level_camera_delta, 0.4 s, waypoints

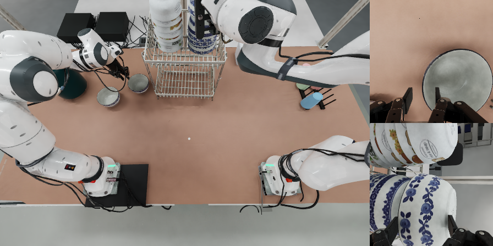R 91 369 624, -18 41 89, -8 -91 41, 76. L -430 826 654, 17 99 1, 99 -17 2, 40. Camera 936, -1 93 36, 100 2 0

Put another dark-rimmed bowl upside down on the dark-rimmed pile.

R499500504501500501461 L500498498499500500501
